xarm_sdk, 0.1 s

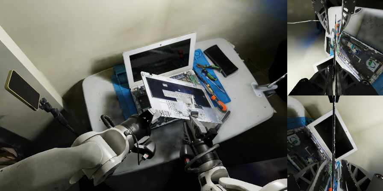R 283 -202 179, 96 -3 -27, 21 -51 83, 30. L 319 -98 235, 38 -74 -56, -20 52 -83, 5. Camera 116 6 860, 40 -12 -91, -28 -96 0
right.set_servo_cartesian([283.0, -201.7, 178.6, 107.8, -29.0, 79.3])
right.set_gripper_position(313)
left.set_servo_cartesian([318.7, -98.0, 235.4, -123.8, 3.0, -154.5])
left.set_gripper_position(52)

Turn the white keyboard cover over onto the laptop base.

right.set_servo_cartesian([296.9, -201.9, 175.6, 107.9, -29.5, 78.3])
right.set_gripper_position(308)
left.set_servo_cartesian([318.8, -98.1, 235.5, -123.8, 3.0, -154.6])
left.set_gripper_position(0)
